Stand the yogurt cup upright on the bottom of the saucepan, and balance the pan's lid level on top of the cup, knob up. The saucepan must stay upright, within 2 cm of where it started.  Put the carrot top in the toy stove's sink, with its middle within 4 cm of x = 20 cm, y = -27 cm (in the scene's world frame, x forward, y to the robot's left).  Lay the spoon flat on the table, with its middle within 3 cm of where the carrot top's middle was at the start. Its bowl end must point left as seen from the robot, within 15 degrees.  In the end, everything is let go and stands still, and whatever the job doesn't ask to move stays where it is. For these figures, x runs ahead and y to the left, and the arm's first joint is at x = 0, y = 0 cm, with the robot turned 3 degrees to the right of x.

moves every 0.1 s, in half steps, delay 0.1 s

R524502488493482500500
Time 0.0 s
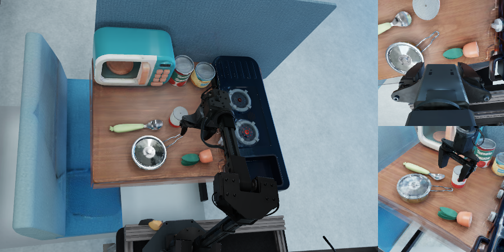C562 R564690333496599485401498512052

R545502476487462498500
R555504476482434494500
R553504482479410495500
R538504488483398490500
R528502493489396487500
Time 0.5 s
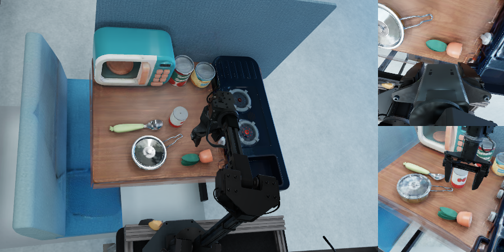C562 R573691329510596475410498456052

R524508491490394483500
R523516492490396480500
R518522496493396480500
R514528498495396479500
R511532498503400475500
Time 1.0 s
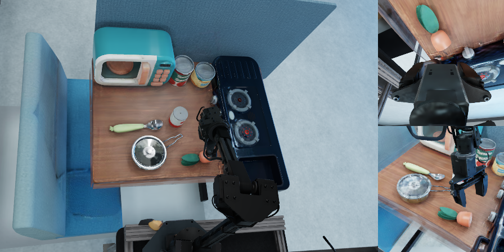C562 R582697327542590491480499402052

R510536503509406474500
R500548493501440488500
R492556484492474501500
R493532492493490502500
R496514495496496499500
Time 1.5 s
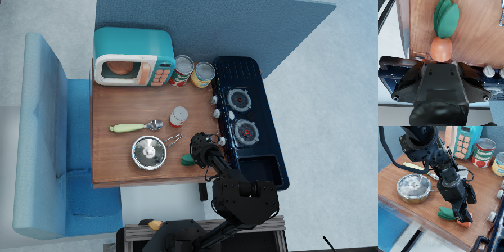C562 R584707326549585518535500406052

hold
hold
R495518504
R492538507503496500500
R490546503
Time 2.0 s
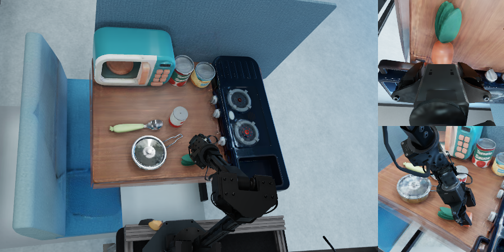C562 R584711326550585520535501406052

R493544500
R497526498497498500460
R501510496497500500460
R498500499499500502461
R500500500500500500463
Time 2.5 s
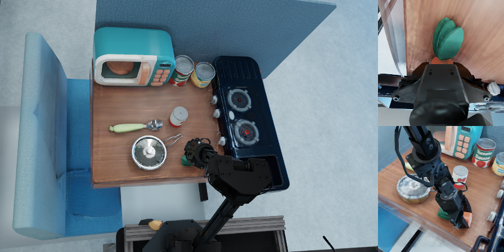C562 R584716326549585519536500407037

R499500502500498500463
R497500500500498500463
R505470504503502500490
R510444507506504499490
R511420508508506499490
R511410508508504499490
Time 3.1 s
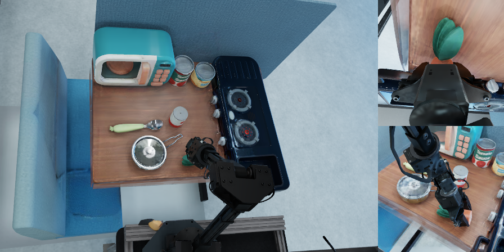C562 R584712325549586517537498407037

R534426505508504499490
R556444501510504500490
R597476486504510501490
R623496478502514501490
R640500471501518498490
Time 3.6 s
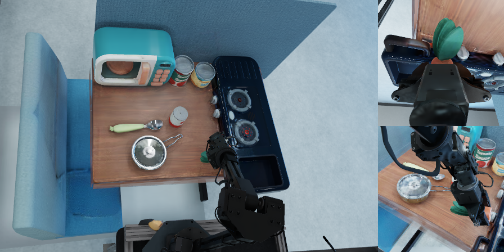C562 R599700324549585518535500406037

R641498469501518498490
R631496470501518498490
R620498471501516498490
R591510480501508496490
R571522485501504496490
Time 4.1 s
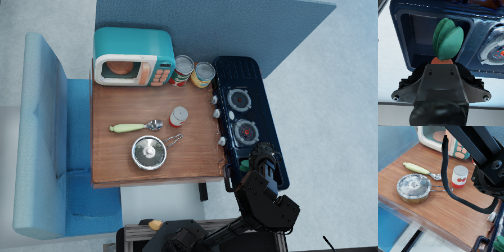C562 R627701318551585513526500403037

R526548494497500500490
R497566500500500503490
R488558503
R492544501
R497520500499498502514
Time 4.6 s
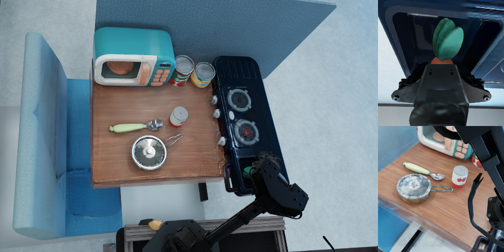C562 R631713317552585513524500403037

R500506497499500502510
R501498498500500500509
hold
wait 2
R509466501502502497500
R517432500505506494500
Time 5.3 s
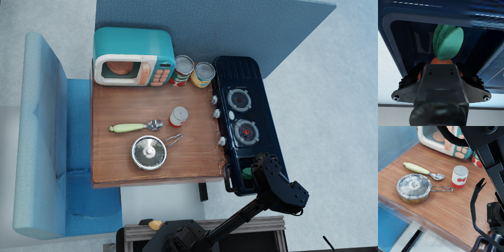C562 R630714317549586512526499403046

R511416505505504494500
R502416511505500494500
R464444516506502499487
R430470518503504502487
R390486529500500510492
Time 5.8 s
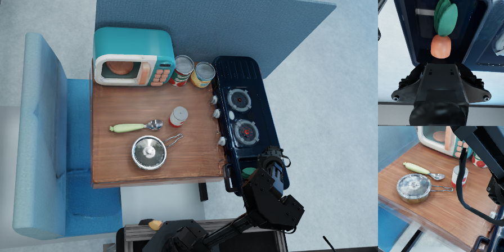C562 R628700317552585512522500403039

R367494536499496514500
R361490547500494517500
R361488552500494520500
R359496548496496522500
R355506543493494522500
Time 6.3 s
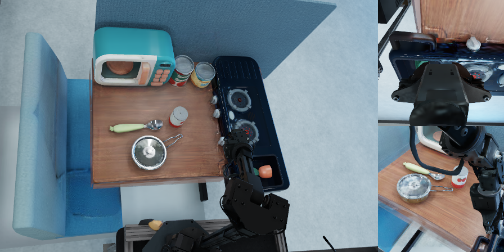C562 R594700326536593507520500402035

R356504541493494522500
R354500540495496524500
R354498540496496522500
R355498535496496522500
R355498535495496524500
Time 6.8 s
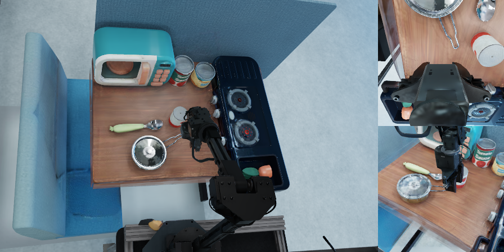C562 R560700335517599504520500402035

R356498534493496522500
R359502533496496519500
R362508530495496516500
R389526523497496510500
R415546517500496507500
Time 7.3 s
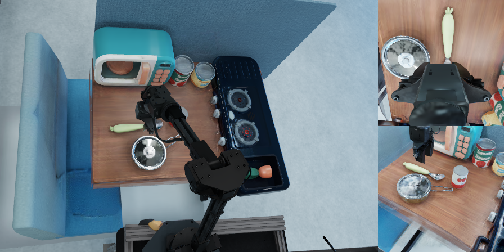C562 R532701342502600501521500402035

R462554504
R494552498498500499500
R505528496
R502512497
hold
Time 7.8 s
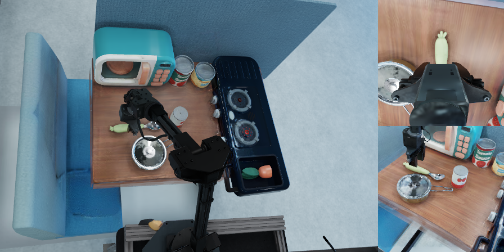C562 R525711344500600500522500402035

hold
hold
R497518498501500498500
R492536497501498498500
R493544492
R494544491498496499500
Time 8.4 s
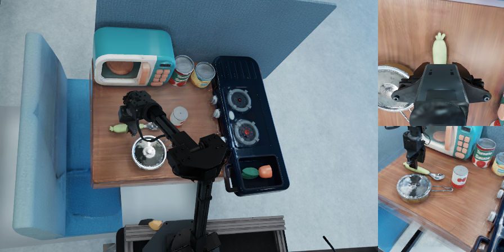C562 R524714344500600501521501402035

R499524494497498500465
R503508500497500500465
R503500500500500500479
R502500501500500500479
R500500500500500500479
hold
R500466507503500500490
R499432514506502502490
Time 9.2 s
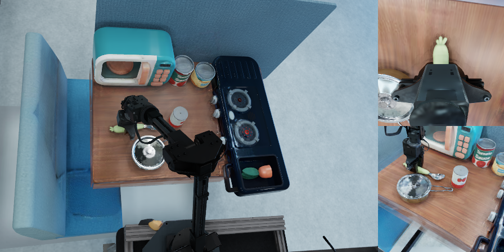C562 R524719343500600500521500402022

R503412512506502502490
R505396514508502503490
R512412507
R518430503504500501490
R546462491502534501490
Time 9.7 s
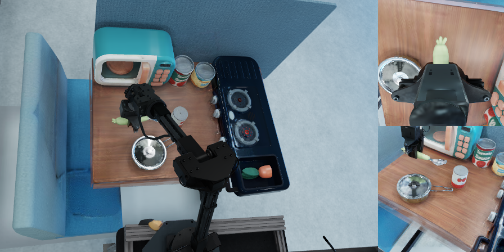C562 R525702343500600500521500402022

R567482480502570507490
R577492477501596506490
R573492482500608503490
R565492483500612503490
R563492482500610503490
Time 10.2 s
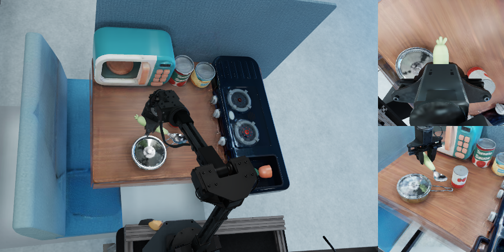C562 R539699339499600501452500412022

R565494483500610503490
R565494486500610503490
R565494486500610503490
R563494484502612501490
R563492484503610502490
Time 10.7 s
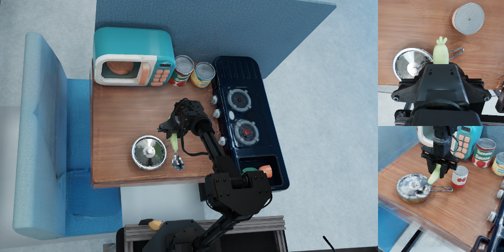C562 R553699335500600500400500494022

R565494483502610504490
R565494483500612503490
R565494483502612501490
R569494484502610501490
R573496482503610502490
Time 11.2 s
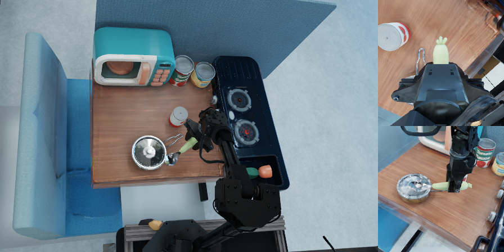C562 R570699331500600500449499586022

R574510477499582502490
R569524476496556502490
R545548483496526502490
R521568491499506502490
R499576494497496500490
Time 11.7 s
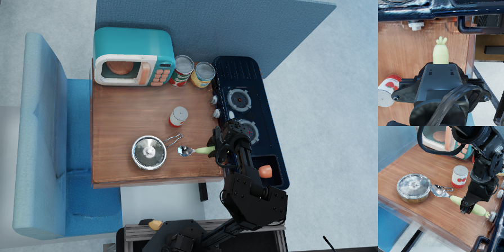C562 R583706328500600502489498599022

R487576498496494502490
R487558498
R492542497
R500520497498498499514
R502506497498500499512
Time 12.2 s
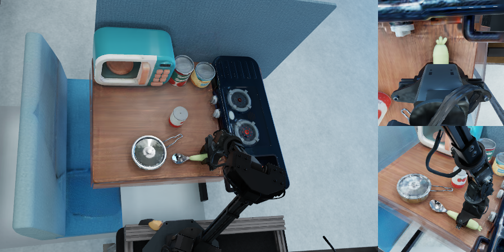C562 R583718327499600500489500599022

R501500498500500500510
hold
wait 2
R506470505502502497500
R515438511505504496500
R496420512507500498496
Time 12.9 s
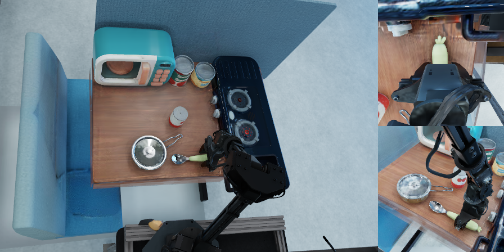C562 R582715326499600499489501599032

R479416512505494496500
R442440502502490497500
R411464497503488500500
R379484496502482501500
R362494496503480500500
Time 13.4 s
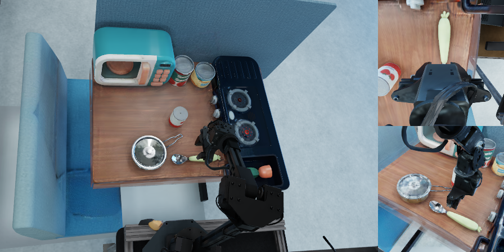C562 R569704327500600501487499599029

R360500499501478498500
R366504496497478500500
R397504499497484500500
R419504503500490500500
R460514498
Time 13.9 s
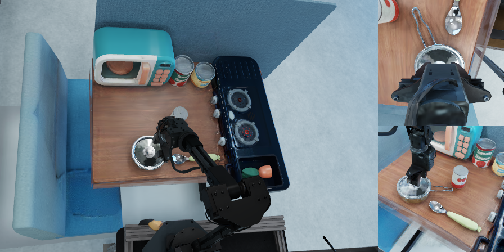C562 R541704327499600501478499598029

R488524493
R501518496
R501508496
hold
hold
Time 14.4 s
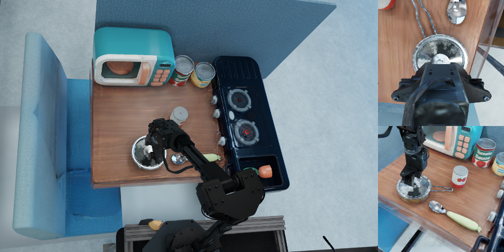C562 R540707326499600501476499597029

hold
R500510500498496499500
R500522500
R500526500
R500524497
R500512497497498500471
R500504497497500500471
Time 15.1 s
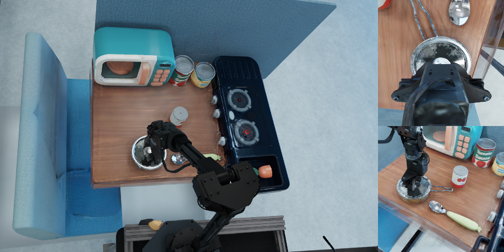C562 R540712326500600500476500597016

R500498500500500500484
R501500498500500500489
R498500499500500500489
R500500500500500500489
R503474510502500501490
R503446522506498502490
R496462549502478501490
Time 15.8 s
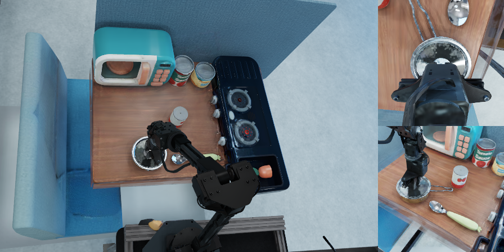C562 R540710326500600499475501597012

R485480581500460503490
R487498599499442502490
R489506606497426500490
R492506596499438502490
R495510575499454502490
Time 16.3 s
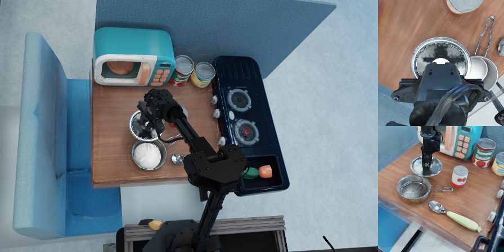C562 R535706349500600500427499568012

R499536546502474501490
R500560527503488502490
R502560507
R502548494497500500490
R502524494497502500517
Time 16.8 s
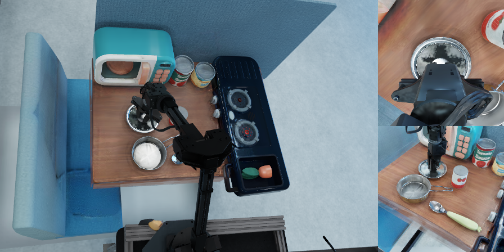C562 R534717354500600500418499557012

R501508496498500499517
R498500499500500500513
hold
hold
hold
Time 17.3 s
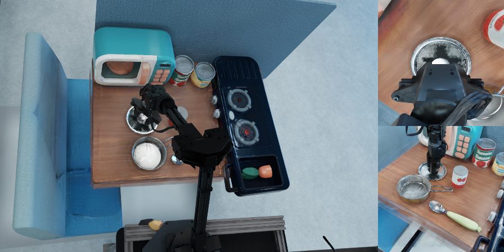C562 R535718354500600500418499557027

R502466507503498500500
R503434512507494498500
R516410502512474494525
R532392496520454490525
R551410488525450489514
R568440485529450491500
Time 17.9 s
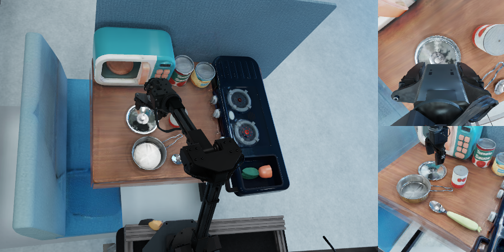C562 R537703353503600509407500536050

R590468482530448497500
R606484474530444500500
R595492475522466501500
R580494482514488501500
R540514490504496501500
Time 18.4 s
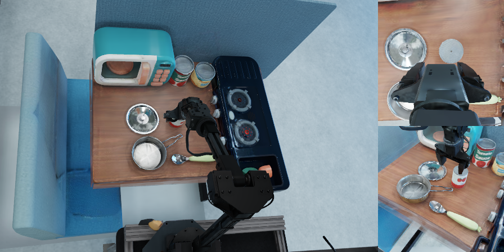C562 R558699347497595531401500489051

R516532492496502499500
R502524497
R500512497
hold
hold
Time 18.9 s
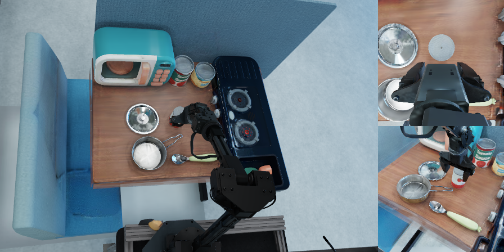C562 R560702347497595530401500490051

hold
R496518502
R489534505502496501500
R488540526500500503500
R489536546502504504500
R490524547500500500500
R493510537498498496500
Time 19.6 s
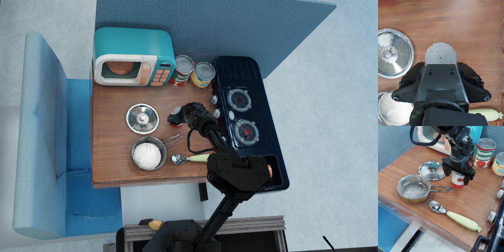C562 R560709352497595531400500491051

R497502520498498499460
R501500508500498500460
R500498503500500500460
R500498503500500500460
R500498503500500500460
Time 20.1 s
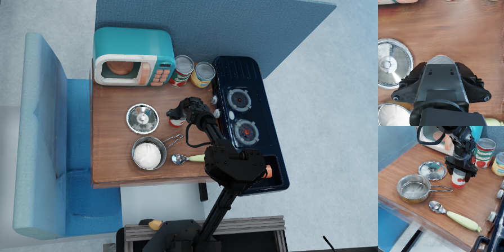C562 R560710355498595531400500491043

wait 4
R505468504503502500490
R510436507506504499490
R491432486504498501490
R470432470504490501490
R447456437503484500490
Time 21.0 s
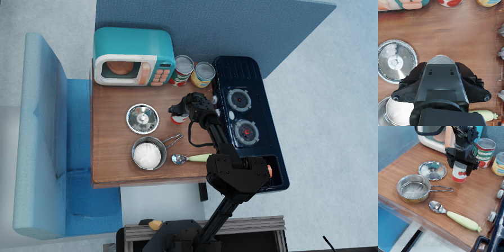C562 R559702354497595531400500491043

R432478413506480499490
R422488403504478501490
R425490403504478501490
R436502418504482501490
R445512433504484501490
